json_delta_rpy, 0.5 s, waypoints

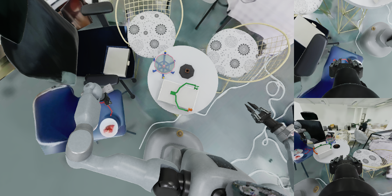R 415 -238 199, 62 60 -50, 70 -72 0, 21. L 281 609 -8, -6 -11 -99, -75 -65 12, 32. Camera 221 327 1141, 12 2 -99, 20 -98 0

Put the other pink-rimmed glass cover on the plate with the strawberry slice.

{"right": {"rotation": {"roll": 0.1, "pitch": 0.0, "yaw": 0.0}, "grip": 0.21}, "left": {"position": {"x": 127.0, "y": -137.5, "z": 55.6}, "rotation": {"roll": -0.3, "pitch": -1.6, "yaw": -32.7}, "grip": 0.26}}
